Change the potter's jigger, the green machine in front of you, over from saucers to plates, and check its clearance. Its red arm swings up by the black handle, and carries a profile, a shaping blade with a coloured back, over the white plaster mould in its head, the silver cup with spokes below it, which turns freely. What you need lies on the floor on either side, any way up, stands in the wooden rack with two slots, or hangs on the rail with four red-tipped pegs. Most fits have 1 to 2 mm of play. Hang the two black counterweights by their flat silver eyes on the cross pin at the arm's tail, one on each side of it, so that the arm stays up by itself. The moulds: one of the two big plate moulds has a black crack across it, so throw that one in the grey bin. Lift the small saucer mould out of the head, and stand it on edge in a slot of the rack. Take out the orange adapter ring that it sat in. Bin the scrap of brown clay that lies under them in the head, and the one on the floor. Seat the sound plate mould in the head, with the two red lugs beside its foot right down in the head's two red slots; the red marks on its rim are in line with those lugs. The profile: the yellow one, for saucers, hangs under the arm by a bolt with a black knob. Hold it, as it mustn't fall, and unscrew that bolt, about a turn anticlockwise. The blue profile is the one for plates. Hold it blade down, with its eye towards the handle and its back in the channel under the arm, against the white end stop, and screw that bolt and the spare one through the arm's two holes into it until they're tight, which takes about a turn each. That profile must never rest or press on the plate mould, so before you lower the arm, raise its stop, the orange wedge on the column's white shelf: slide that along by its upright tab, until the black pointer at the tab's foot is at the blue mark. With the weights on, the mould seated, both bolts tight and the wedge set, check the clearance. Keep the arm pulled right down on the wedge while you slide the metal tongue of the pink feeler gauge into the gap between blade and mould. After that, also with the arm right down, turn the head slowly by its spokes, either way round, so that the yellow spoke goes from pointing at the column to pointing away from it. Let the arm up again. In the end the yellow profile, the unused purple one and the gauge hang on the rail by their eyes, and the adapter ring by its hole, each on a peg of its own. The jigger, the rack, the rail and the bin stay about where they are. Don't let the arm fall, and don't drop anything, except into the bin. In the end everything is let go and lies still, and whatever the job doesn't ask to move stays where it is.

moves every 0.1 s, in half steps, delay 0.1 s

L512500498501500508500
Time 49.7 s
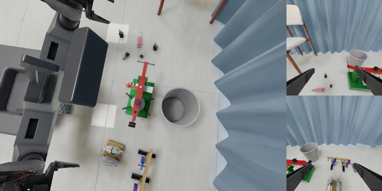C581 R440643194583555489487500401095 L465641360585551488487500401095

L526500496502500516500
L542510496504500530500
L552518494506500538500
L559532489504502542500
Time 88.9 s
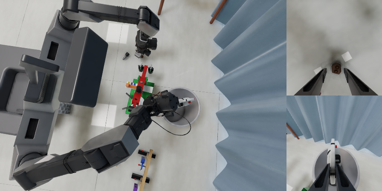C581 R540681268569571514522498402010 L496767369500600499442500418040

L496512499
L496512499
L496512499
L495508497500500502460
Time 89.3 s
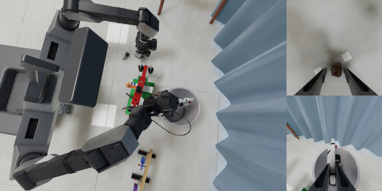C581 R540681268569571514522498402010 L496769369500600499442499418040

L495504497500500502460
L497502496500500500476
L497500496500500500479
L493500497500500502479
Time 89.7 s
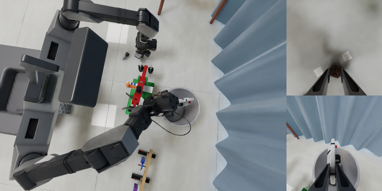C581 R540681268569571514522498402010 L496770369500600500442499418022

L495502497500500502479
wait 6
R500502500500500500530 L500476500
R500502500500500500530 L500454502500500500490
R498502498500500500522 L514434500499500496490
R498504498500500502505 L530426499499500490490
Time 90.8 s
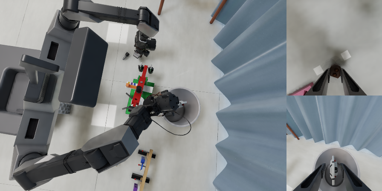C581 R540680268570570514522499402036 L493766368497600500442498418022

R498504498 L543424489496502486490
R498506498 L548426483494504485490
R498506498 L552430482492504485490
R498506498 L552430480492504485490
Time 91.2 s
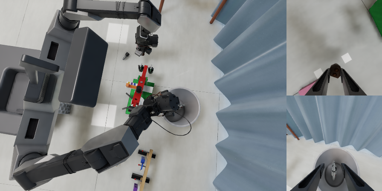C581 R540680268570570514521499402039 L498754366504600496442499419022

R498504498 L551430478491502483490
L551428476491502483490
L534450487496502488490
R494504489500494500540 L536452482494500489490
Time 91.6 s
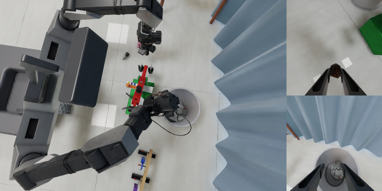C581 R540680268570570514522499402039 L506742361512599491440500420022

R488506477502488500540 L539444476492500487490
R488506463502488498540 L546432471490502485490
R497498468502496498522 L538450482494500489490
R490498461502490498510 L535454478494500489490
